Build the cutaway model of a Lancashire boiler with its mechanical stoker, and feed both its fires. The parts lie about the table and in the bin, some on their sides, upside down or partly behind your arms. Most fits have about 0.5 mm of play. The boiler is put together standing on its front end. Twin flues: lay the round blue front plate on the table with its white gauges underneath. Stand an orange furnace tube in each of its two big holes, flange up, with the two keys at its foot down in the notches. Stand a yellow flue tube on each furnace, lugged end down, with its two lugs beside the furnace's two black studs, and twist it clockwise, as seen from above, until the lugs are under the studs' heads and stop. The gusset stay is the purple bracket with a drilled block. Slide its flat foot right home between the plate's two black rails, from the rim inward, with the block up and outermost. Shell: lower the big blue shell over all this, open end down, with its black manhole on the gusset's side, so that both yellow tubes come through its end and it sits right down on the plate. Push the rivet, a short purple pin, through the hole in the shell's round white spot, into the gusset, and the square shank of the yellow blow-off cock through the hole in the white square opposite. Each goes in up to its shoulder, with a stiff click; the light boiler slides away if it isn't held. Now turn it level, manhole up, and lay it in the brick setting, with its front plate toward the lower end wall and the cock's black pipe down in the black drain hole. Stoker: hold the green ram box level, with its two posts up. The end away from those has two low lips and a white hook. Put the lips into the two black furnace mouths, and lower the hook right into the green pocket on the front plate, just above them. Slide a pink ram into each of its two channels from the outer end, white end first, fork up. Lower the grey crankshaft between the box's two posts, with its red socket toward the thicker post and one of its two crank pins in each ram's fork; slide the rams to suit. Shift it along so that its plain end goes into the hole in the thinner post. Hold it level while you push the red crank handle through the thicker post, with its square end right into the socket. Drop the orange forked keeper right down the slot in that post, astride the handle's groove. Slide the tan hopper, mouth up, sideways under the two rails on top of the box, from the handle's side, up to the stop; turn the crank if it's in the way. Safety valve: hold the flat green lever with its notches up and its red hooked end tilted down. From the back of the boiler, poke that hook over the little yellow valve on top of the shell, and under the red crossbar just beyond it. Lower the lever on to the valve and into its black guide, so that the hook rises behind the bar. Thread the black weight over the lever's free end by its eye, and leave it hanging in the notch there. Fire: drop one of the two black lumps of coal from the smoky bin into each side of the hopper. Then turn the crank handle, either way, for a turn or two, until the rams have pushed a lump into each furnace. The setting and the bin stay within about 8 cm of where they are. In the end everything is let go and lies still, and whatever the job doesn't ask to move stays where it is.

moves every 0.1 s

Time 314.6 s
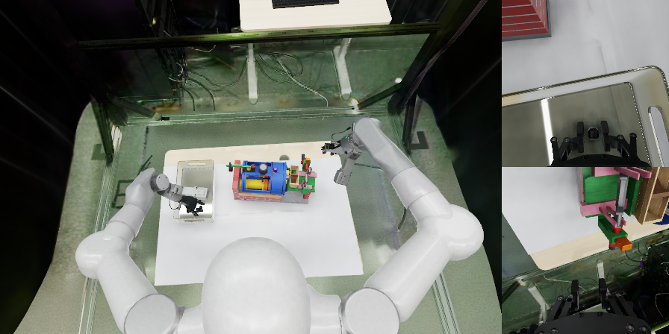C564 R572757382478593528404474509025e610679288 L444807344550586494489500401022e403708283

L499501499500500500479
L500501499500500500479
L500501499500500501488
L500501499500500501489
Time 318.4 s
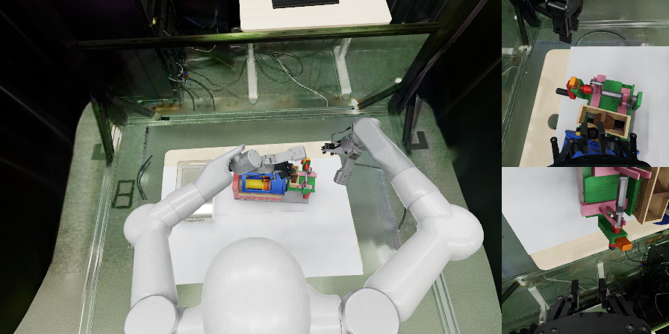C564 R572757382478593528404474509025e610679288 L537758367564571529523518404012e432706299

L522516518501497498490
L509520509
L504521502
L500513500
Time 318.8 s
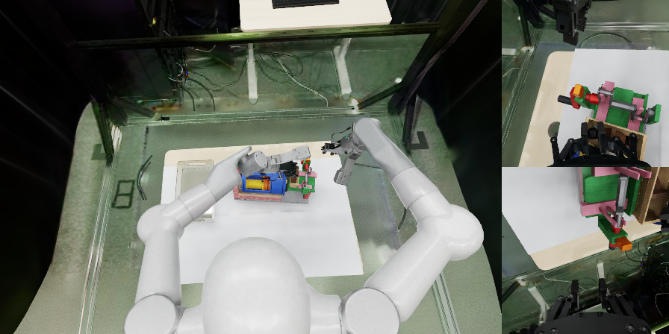C564 R572757382478593528404474509025e610679288 L540766371564570530525518405012e439708300

L500505500
hold
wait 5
L500500500500500500514
L499501500500500500510
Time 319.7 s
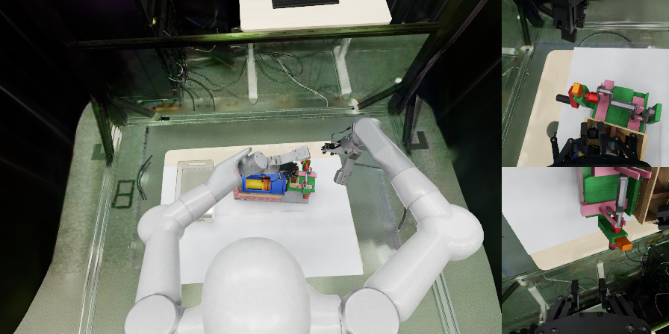C564 R572757382478593528404474509025e610679288 L540766371564570530525518405017e439709299

L499500500500500500508
L500500500
hold
hold
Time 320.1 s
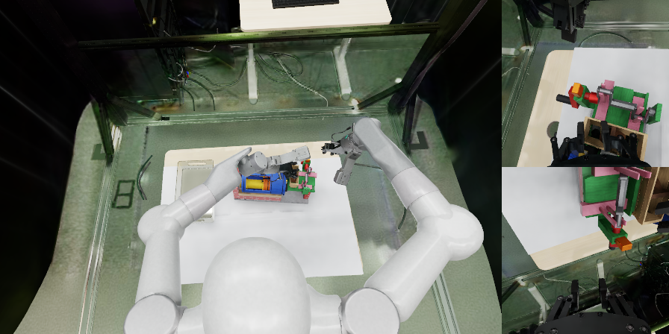C564 R572757382478593528404474509025e610679289 L540766371564570531525518405021e438709299

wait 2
R490504503499500498500 L493493497
R480507506498500496500 L486486494
R464512510496499493500 L482478494
R457516514495500491500 L482473493
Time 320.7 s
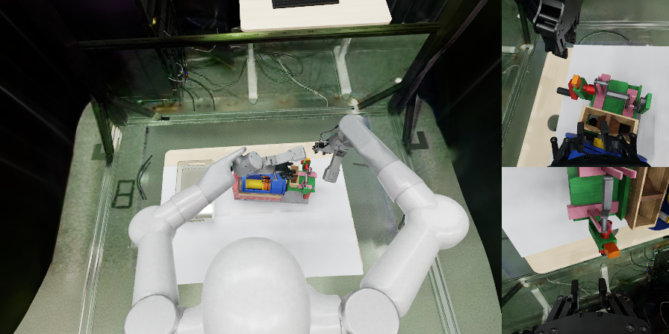C564 R562760385484596524402481511025e603680295 L535761368564571530525518405021e432707299

R463520513497499494500 L483471494
R478524509498499496500 L484471494
R493527506 L491482497
R495525505 L497492499
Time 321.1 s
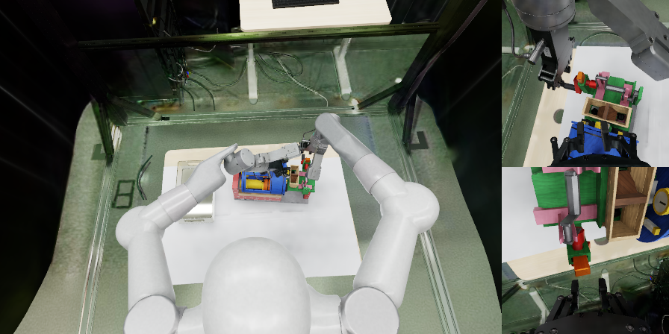C564 R553769389489597522401486510025e591683303 L530753366564570531525518405021e426705298

R501516502
R501507499
hold
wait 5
R500510502
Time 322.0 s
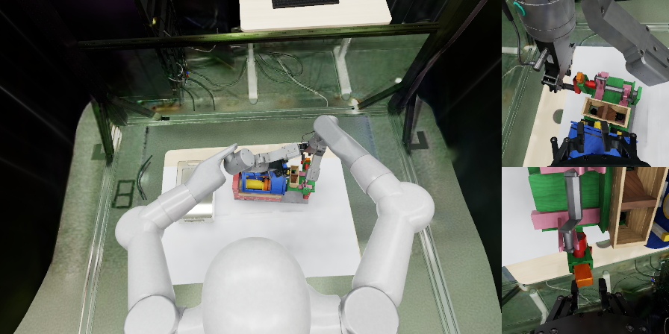C564 R553772389489597522401487510025e590685303 L530753366564570530525518405021e426705298

R499518504
R498516502
R498513501
R499512503
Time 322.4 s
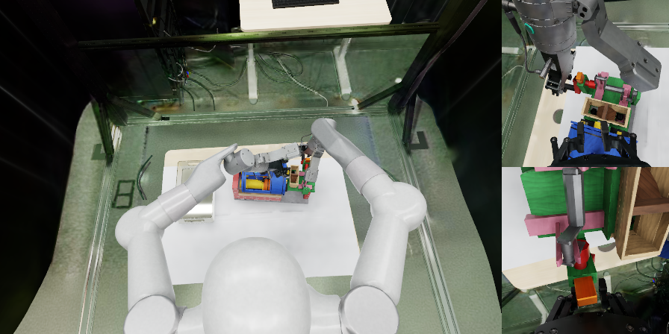C564 R553778390489597522401487510025e587688304 L530753366564570530525518405021e426705298

R499512502
R499509501
R499508501
R499508502
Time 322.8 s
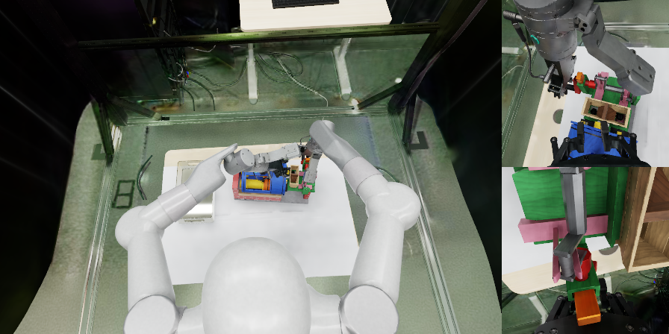C564 R552781391489597522401487510025e584690305 L530753366564570530525518405021e426705298

R499508501
R498507501
R499506501
R499503500
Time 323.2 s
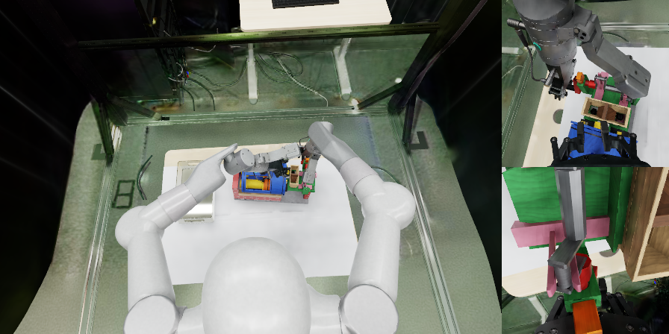C564 R552784392489597522401487510025e582691306 L530753366564570530525518405021e426705298

hold
hold
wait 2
R500500500500501500495
R500500500500501500495
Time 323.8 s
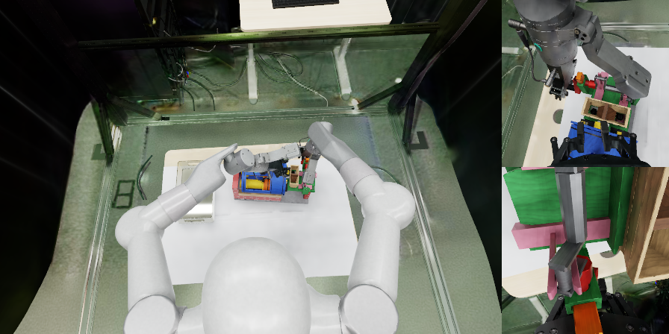C564 R552784391490597521401487511022e582691306 L530753366564570530525518405021e426705298

R499500500500500501495
R499500500500500501495
R500500500500500500495
R501499501500500500495
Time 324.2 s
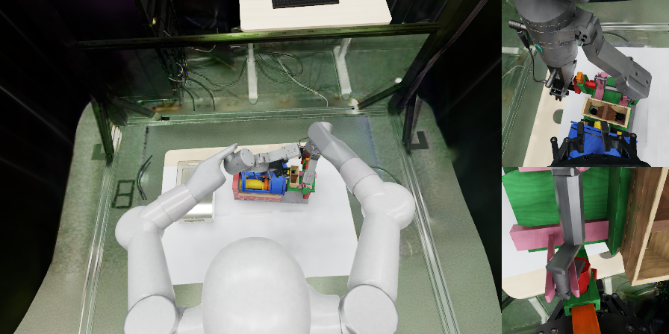C564 R552784391489597521401487511016e582691306 L530753366564570530525518405021e426705298

R501499501500500500495
R500499501500500500495
R499499501500500500495
R500499501500500500495
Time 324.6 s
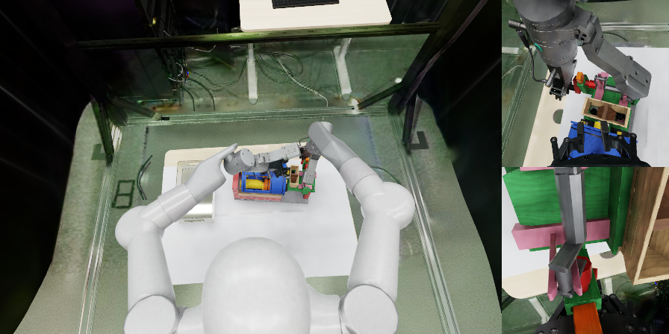C564 R552784391489597521401487511012e582691306 L530753366564570530525518405021e426705298

R500499501500500500495
R500499501500500500495
R499499501500500500509
hold
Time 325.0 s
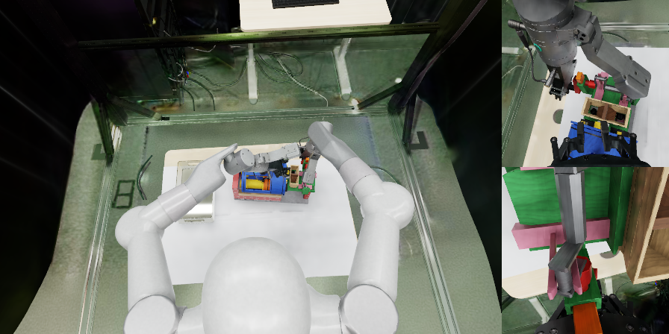C564 R552784391489597521401487511012e582691306 L530753366564570530525518405021e426705298

hold
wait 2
R496497500
R492495501
R490491502
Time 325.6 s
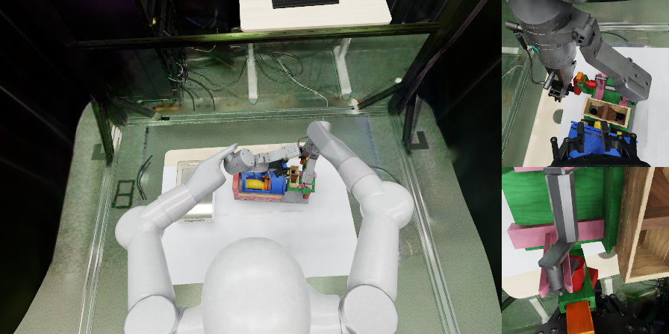C564 R551783391490597520401487511012e581691306 L530753366564570530525518405021e426705298

R490490502
R493488502
R495488502
R497487502
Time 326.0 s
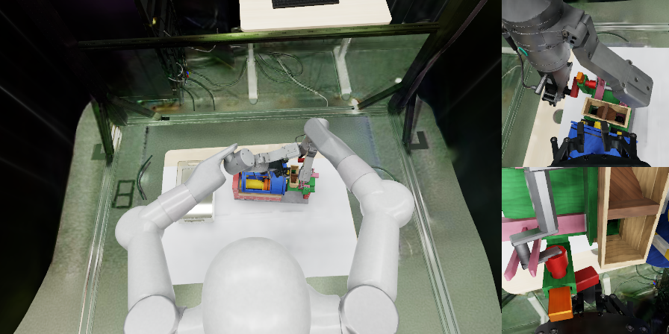C564 R548779391490597521401487511012e581689306 L530753366564570530525518405021e426705298

R500487501
R501491501
R501496501
hold
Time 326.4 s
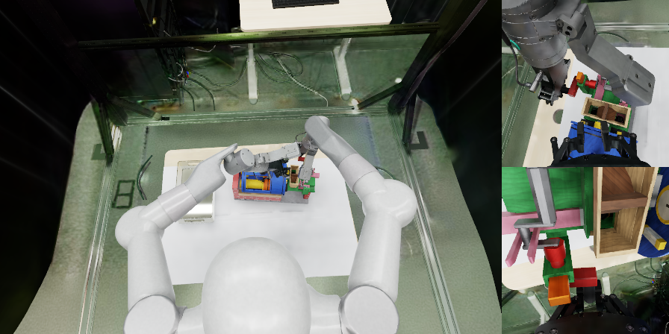C564 R548777392489597521401487511012e582688306 L530753366564570530525518405021e426705298

hold
R501494500
R503490500
R505488500
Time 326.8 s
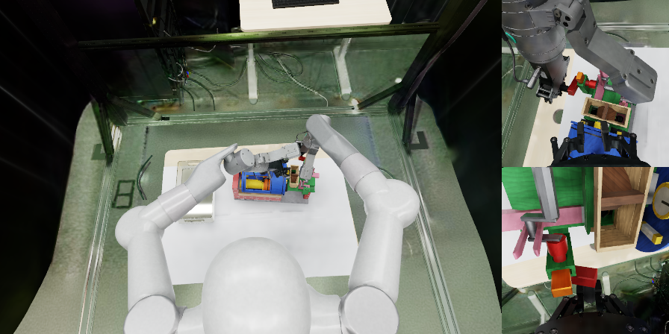C564 R549774391489597521401487511012e583687306 L530753366564570530525518405021e426705298

R506490500
R508491500
R508492500
R510494499
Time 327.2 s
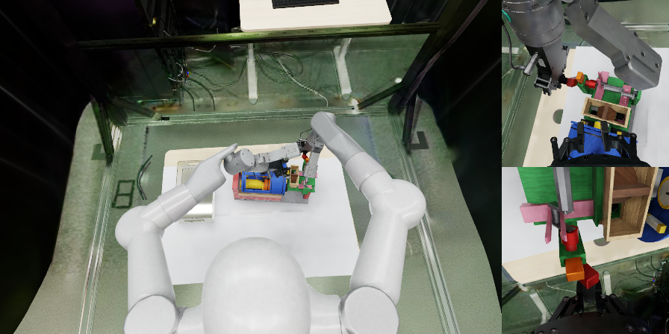C564 R552771391489597521401487511012e586685305 L530753366564570530525518405021e426705298

R510496499
R511498499
R511499499
R511501499
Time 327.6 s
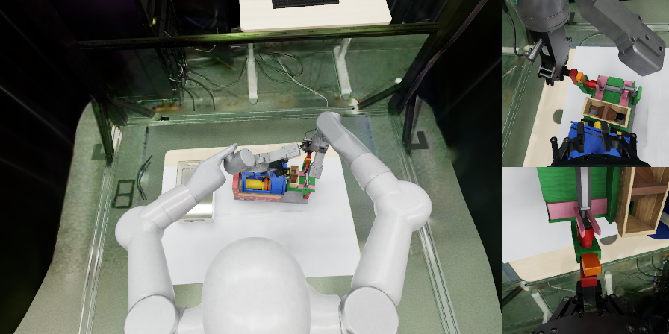C564 R556770391489597521401487511012e589685304 L530753366564570530525518405021e426705298

R511503500
R511506499
R512508499
R510510499e501498499
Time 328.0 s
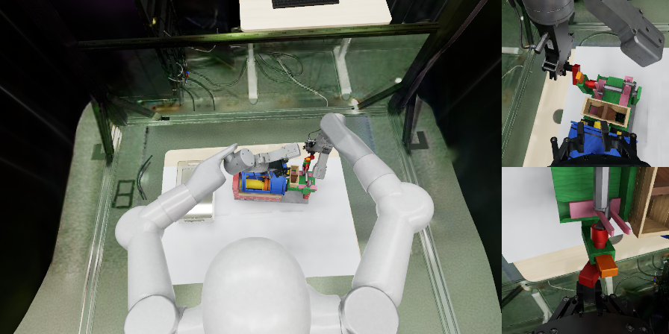C564 R559772391489597521401486510012e590685303 L530753366564570530525518405021e426705298

R509511499e500498500
R506506499
R503506500
R502507500
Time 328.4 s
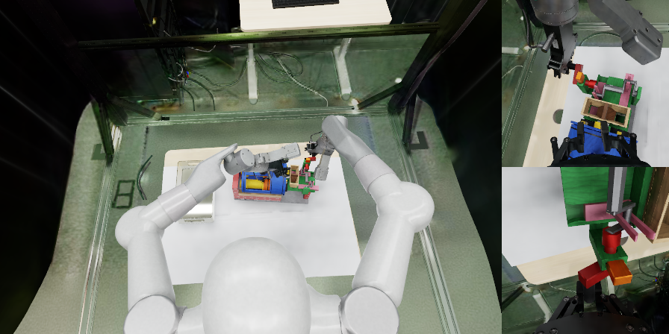C564 R561775390489597521401486510012e590685303 L530753366564570530525518405021e426705298

R503509500
R501509500
R500510500
R499509500
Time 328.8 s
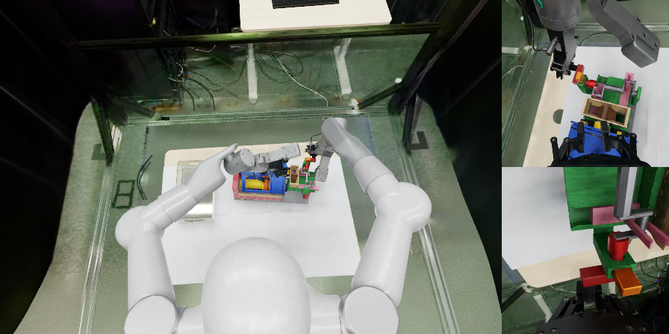C564 R562778390489597521401487511012e589686304 L530753366564570530525518405021e426705298

R499506499
R500503499
R500502500
R500502500
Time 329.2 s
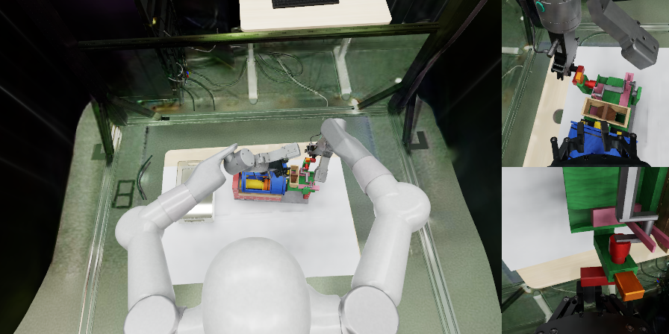C564 R562778391489597521401487511012e589687304 L530753366564570530525518405021e426705298

R500502499
R500502499
R500502499
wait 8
R498505501
R496510501
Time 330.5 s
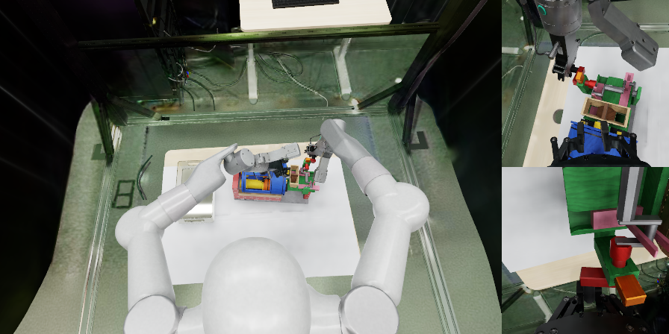C564 R561780390489597521401487511012e588687304 L530753366564570530525518405021e426705298

R494511501
R493509501
R492507501
R490506502
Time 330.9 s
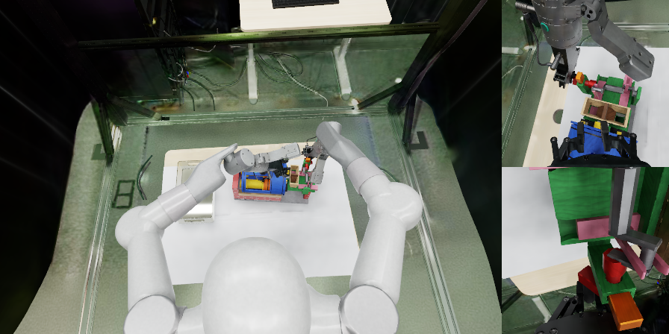C564 R558783391489597521401487511012e585689305 L530753366564570530525518405021e426705298

R489504502
R488503501
R488501501
R487499502
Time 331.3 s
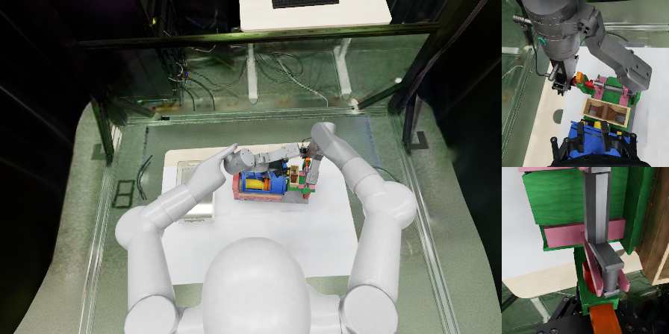C564 R554785391490597521401487511012e583690306 L530753366564570530525518405021e426705298

R487496502
R487494502
R488492502
R488490502
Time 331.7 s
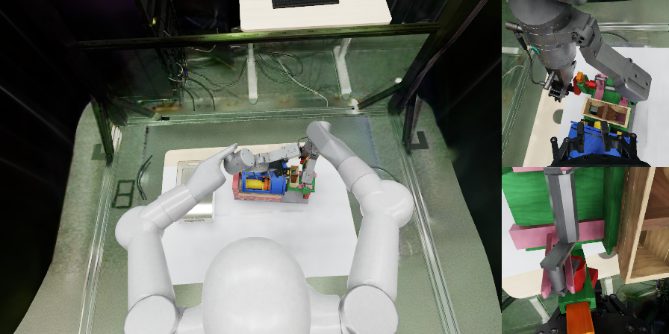C564 R551783391490597521401488511012e581690306 L530753366564570530525518405021e426705298

R490488503
R491487503
R494486502
R496486502
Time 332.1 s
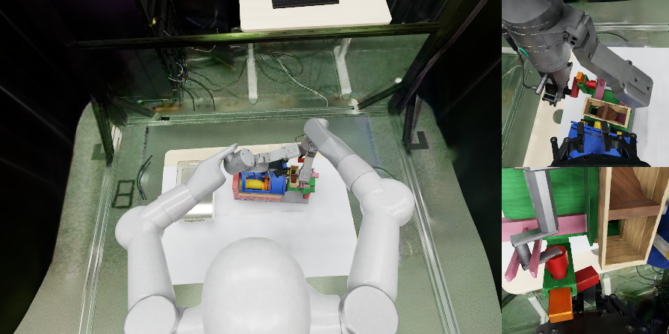C564 R548779391490597521401487511012e581688307 L530753366564570530525518405021e426705298

R499486502
R501486501
R501490501
R501494501
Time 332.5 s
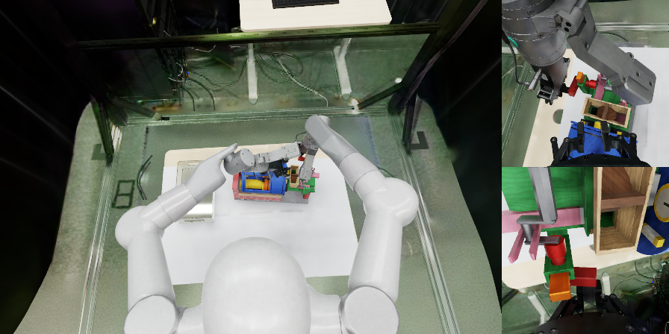C564 R548776392490597521401487510012e582686306 L530753366564570530525518405021e426705298

R500497501
R500498501
R500498501
R500498501
R500498501
R500498501
R500498501
R500498501
hold
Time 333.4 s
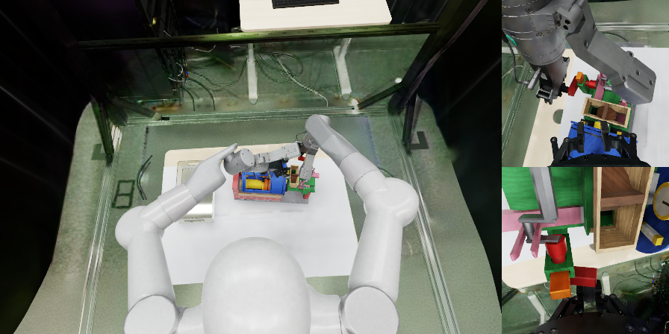C564 R548775392489597521401487511012e582686306 L530753366564570530525518405021e426705298

hold
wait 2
R500500500500500500516
R500500500500500500516
R500500500500500500511
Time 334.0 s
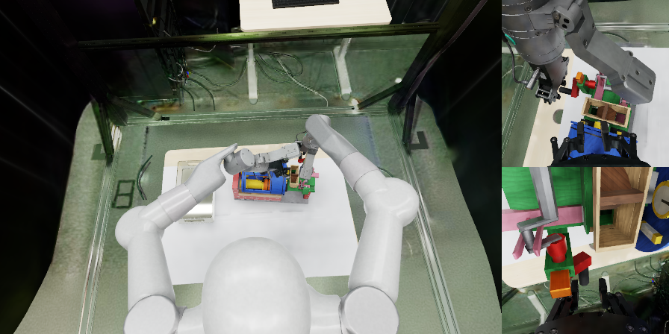C564 R548775392489597521401487511026e582686306 L530753366564570530525518405021e425705298

hold
hold
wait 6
R501491498 L493497494
R502482496 L487494489
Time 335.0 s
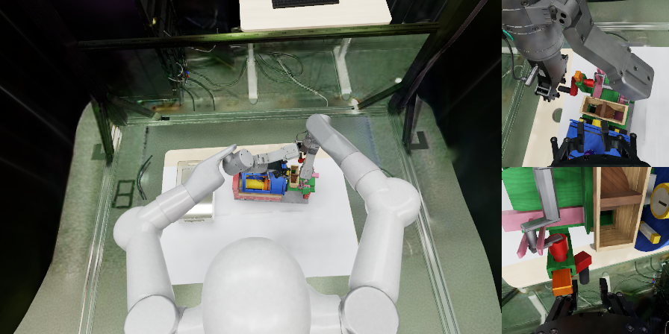C564 R549773391490597521401487511027e584685306 L529752364564570530525518405021e423704297

R503474496 L475489480
R504473495 L467486472
R515474494 L462485470
R525477493 L462485469
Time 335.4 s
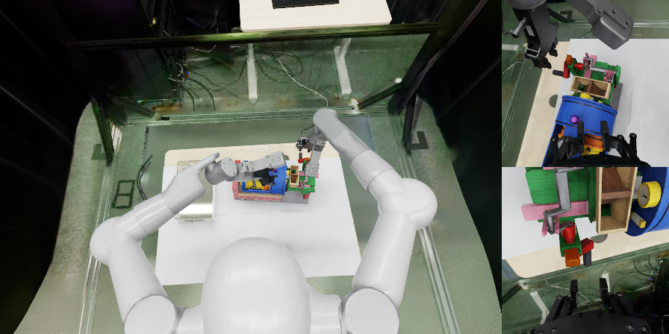C564 R553763389489597521401487511027e591680303 L516746354564570530525518405021e409703290

R539476492 L471488475
R546473491 L479492482
R541477493 L490496491
R529483495 L496500497
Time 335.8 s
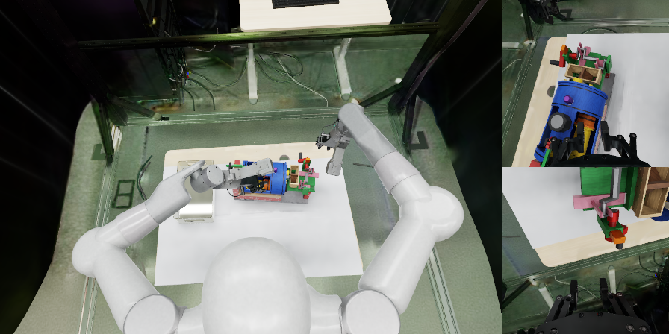C564 R569754386490597521401487511027e600675297 L508743348564570531525519405021e401702284

R513492497
R504497500
hold
hold
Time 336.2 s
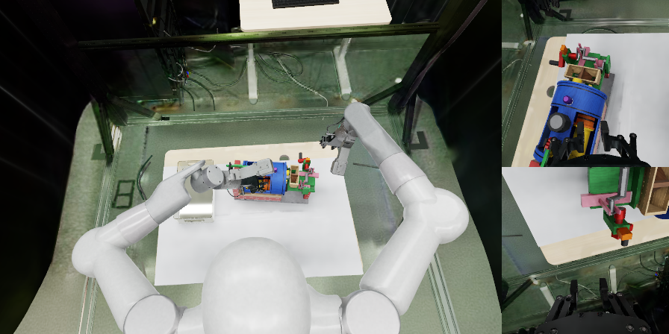C564 R571753385489597521401487511027e602675296 L508743348564570531525519405021e401702284

hold
hold
hold
hold
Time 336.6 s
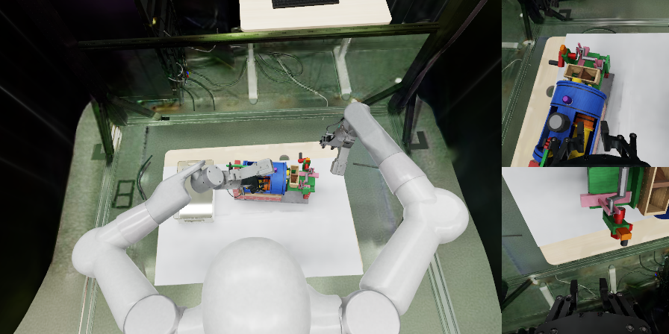C564 R571753385489597521401487511027e602675296 L508743347564570531525518405021e401702284

hold
hold
hold
hold
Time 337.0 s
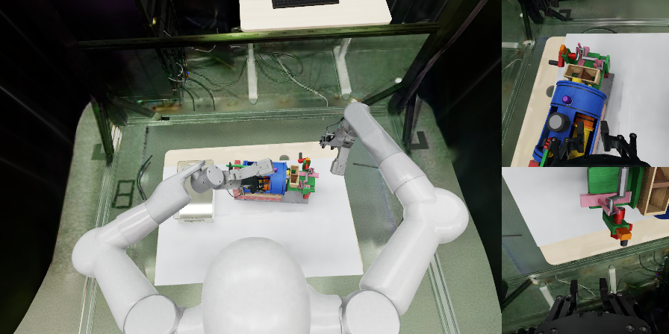C564 R571753385489597521401487511027e602675296 L508743347564570530525518405021e401702284

hold
hold
hold
hold
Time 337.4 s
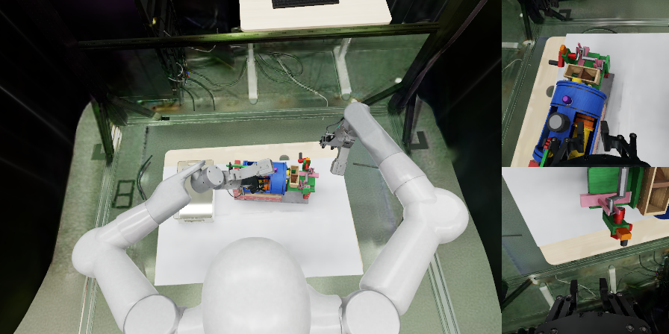C564 R571753385489597521401487511027e602675296 L508743347564570530525518405021e401702284

done
